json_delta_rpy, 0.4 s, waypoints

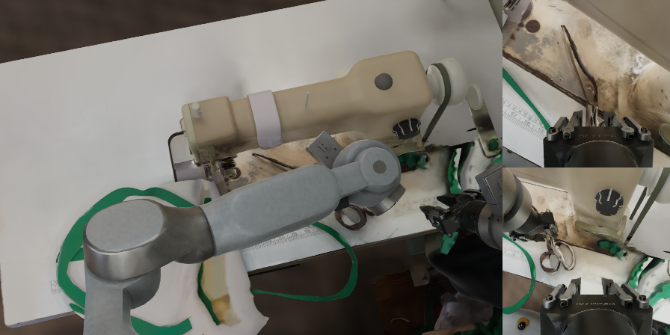R 345 -299 132, 45 14 -88, 29 -96 0, 33. L 444 -156 22, 26 0 -97, 51 -85 13, 34. Camera 123 70 1162, 33 -8 -94, -23 -97 0

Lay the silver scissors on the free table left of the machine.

{"right": {"position": {"x": -0.1, "y": 0.1, "z": -0.1}, "rotation": {"roll": 0.0, "pitch": 0.1, "yaw": 0.0}, "grip": 0.34}, "left": {"position": {"x": 8.9, "y": 8.1, "z": -2.0}, "rotation": {"roll": 1.7, "pitch": -2.1, "yaw": 0.4}, "grip": 0.45}}
